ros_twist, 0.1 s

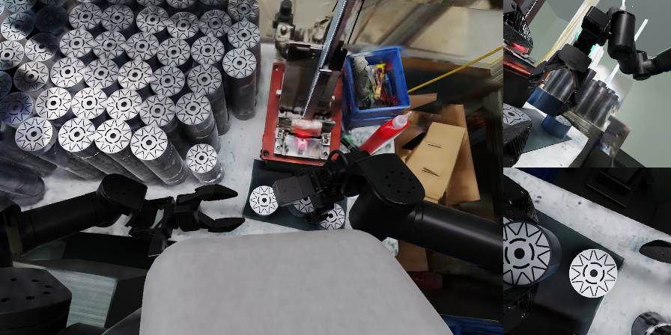R 295 -79 61, -11 20 -97, 89 45 0, 73. L 248 56 112, 26 -96 13, -47 -24 -85, 92. Camera 147 20 849, 26 5 -96, 18 -98 0

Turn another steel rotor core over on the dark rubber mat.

right_twist: {linear: {x: -0.002, y: 0.016, z: -0.003}, angular: {x: -0.18, y: -0.11, z: 0.11}}
right_gripper: {position: 0.057}
left_twist: {linear: {x: 0.000, y: 0.006, z: -0.002}, angular: {x: 0.00, y: 0.00, z: 0.00}}
left_gripper: {position: 0.092}
